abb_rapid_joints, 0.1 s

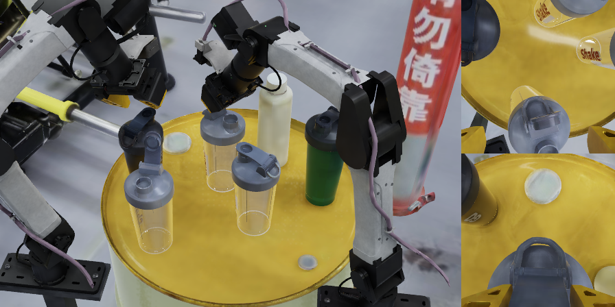R joints 46 104 102 -58 -4 -4, 309 22 226, 31 42 -85, 77 -63 -3, 32. L joints -38 75 100 -92 5 -26, 181 148 310, 24 -30 -92, -25 -94 24, 59. Camera -702 -127 1043, 72 9 -69, 12 -99 0
T_ROB_R: MoveAbsJ [45.7,103.6,102.2,-57.6,-3.7,-3.6], vmax, fine, tool0;
T_ROB_R: g_MoveTo 32.4;
T_ROB_L: MoveAbsJ [-38.1,75.3,99.7,-92.4,5.5,-26.2], vmax, fine, tool0;
T_ROB_L: g_MoveTo 58.7;

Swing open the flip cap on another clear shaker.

T_ROB_R: MoveAbsJ [46.5,112.6,115.8,-69.4,-2.1,-4.0], vmax, fine, tool0;
T_ROB_R: g_MoveTo 25.7;
T_ROB_L: g_MoveTo 59.5;
